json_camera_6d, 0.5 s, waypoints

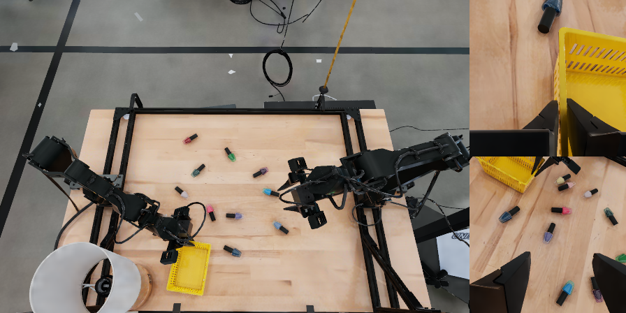R 135 114 798, -68 33 66, -30 -94 17, 46. L -139 281 954, 61 56 57, -13 78 -62, 4. Camera 1035, 0 -41 -91
{"right": {"position": [0.135, 0.114, 0.798], "rotation": [-0.673, 0.085, -0.735, -0.301, -0.939, 0.166], "gripper": 0.046}, "left": {"position": [-0.139, 0.281, 0.954], "rotation": [0.785, -0.299, -0.543, -0.131, 0.776, -0.617], "gripper": 0.004}}

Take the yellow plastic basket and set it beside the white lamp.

{"right": {"position": [0.136, 0.114, 0.798], "rotation": [-0.668, 0.085, -0.739, -0.304, -0.938, 0.167], "gripper": 0.046}, "left": {"position": [-0.138, 0.284, 0.959], "rotation": [0.786, -0.299, -0.541, -0.128, 0.778, -0.616], "gripper": 0.025}}
